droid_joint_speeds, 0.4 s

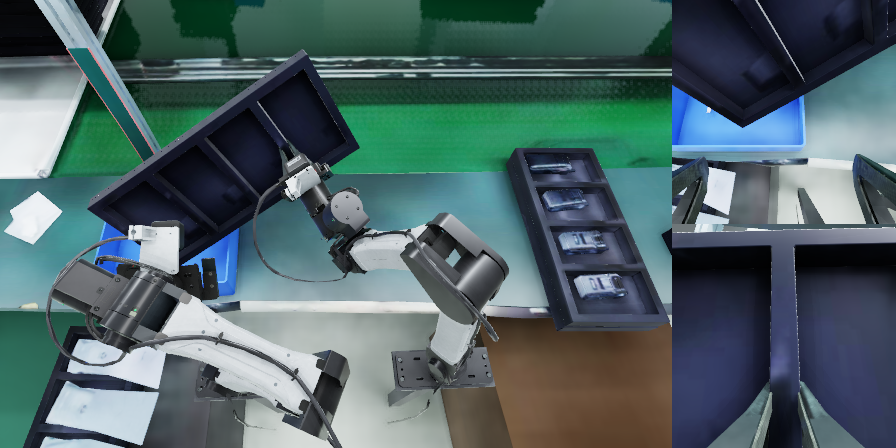R joints 44 101 46 76 12 -28, 371 102 298, 80 49 35, 36 -86 37, 16. L joints 66 43 63 -84 38 55, 148 284 257, 71 6 -70, 5 -100 -4, 98. Camera -127 36 859, 50 -3 -86, -5 -100 1

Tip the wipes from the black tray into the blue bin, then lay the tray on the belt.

[-0.25, -0.05, 0.07, -0.48, -0.02, 0.37, 1.00, 0.00, 0.00, 0.00, 0.00, 0.00, 0.00, 0.00]
